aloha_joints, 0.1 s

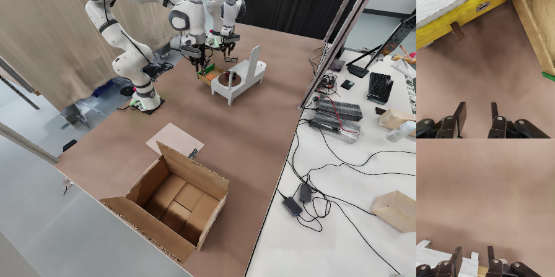R joints -2 -34 33 -148 20 118 105, 322 -325 272, 0 0 -100, -100 -2 0, 36. L joints -30 1 -25 -140 1 140 -12, 283 143 154, -1 0 -100, -67 -75 1, 34. Camera 853 -1111 864, -31 50 -81, 86 51 -2
[-0.520, 0.011, -0.428, -2.443, 0.015, 2.435, -0.218, 0.39, -0.044, -0.601, 0.571, -2.591, 0.343, 2.051, 1.839, 0.41]

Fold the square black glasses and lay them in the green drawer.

[-0.496, -0.247, -0.341, -2.704, -0.118, 2.480, 0.156, 0.39, -0.044, -0.601, 0.571, -2.591, 0.343, 2.051, 1.839, 0.41]
